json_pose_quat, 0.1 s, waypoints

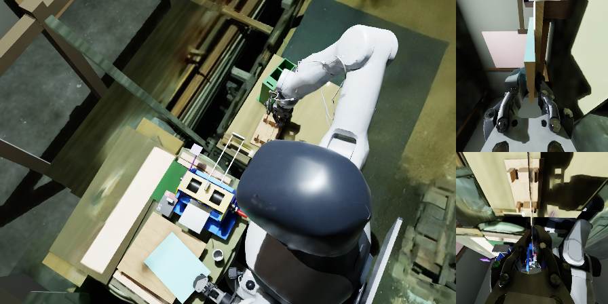R 225 -423 162, 0 12 -99, -100 -7 -1, 2. L 197 272 71, 99 -10 0, 0 0 -100, 13. Camera 150 125 1337, 15 -27 -95, -87 -50 0
{"right": {"position": [0.225, -0.423, 0.162], "rotation": [0.046, -0.730, 0.681, 0.040], "gripper": 0.002}, "left": {"position": [0.197, 0.272, 0.071], "rotation": [0.473, -0.474, 0.525, -0.526], "gripper": 0.013}}

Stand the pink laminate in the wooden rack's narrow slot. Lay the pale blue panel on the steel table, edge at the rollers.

{"right": {"position": [0.226, -0.423, 0.142], "rotation": [0.047, -0.730, 0.681, 0.039], "gripper": 0.000}, "left": {"position": [0.196, 0.272, 0.071], "rotation": [0.469, -0.476, 0.529, -0.523], "gripper": 0.000}}
